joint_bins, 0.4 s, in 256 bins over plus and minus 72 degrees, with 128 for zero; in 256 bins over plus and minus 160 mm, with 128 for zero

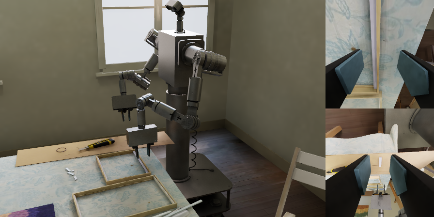R joints 127 -91 29 89 43 -79 -20, 340 -58 91, 4 51 -86, -100 7 0, 30. L joints -105 -72 135 -109 -25 107 38, 359 361 54, -2 1 -100, -100 -3 2, 52. Torso joints 43. Base. Camera 779 1834 864, -32 -88 -34, -94 34 0

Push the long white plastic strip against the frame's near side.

128 128 128 128 128 128 128 93 111 121 126 123 116 149 121 159 128 128 128 128
